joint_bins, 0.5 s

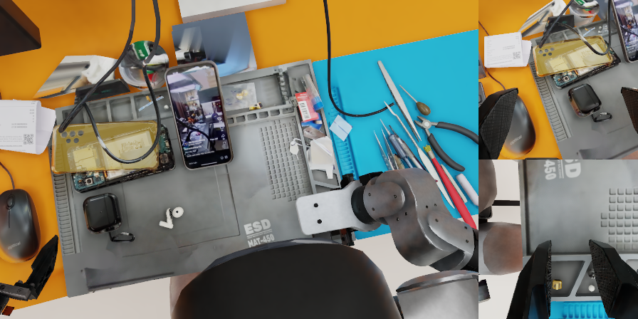R joints 3 -51 25 -58 -21 56 72, 109 -100 43, -1 46 -89, 100 -2 -2, 29. L joints 22 39 72 -48 -19 71 -81, 162 273 173, 74 -33 -59, -38 -92 4, 82. Camera 104 18 698, 17 -4 -98, -21 -98 0

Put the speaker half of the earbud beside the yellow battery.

86 151 175 132 95 165 145 91 128 128 128 128 128 128 128 255
